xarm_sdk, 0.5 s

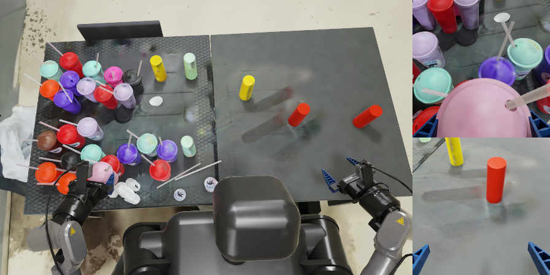R 245 -412 228, 76 31 -57, 38 -93 -1, 101. L 242 424 266, 74 -10 -67, -15 -99 -2, 78. Camera 54 51 1243, 30 0 -95, -4 -100 -1
right.set_servo_cartesian([244.6, -411.6, 227.7, -179.0, -55.1, 21.3])
right.set_gripper_position(850)
left.set_servo_cartesian([242.3, 424.1, 266.0, -178.4, -48.0, -10.0])
left.set_gripper_position(658)

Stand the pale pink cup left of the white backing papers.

left.set_servo_cartesian([175.4, 475.2, 207.8, -179.5, -48.0, -2.2])
left.set_gripper_position(555)
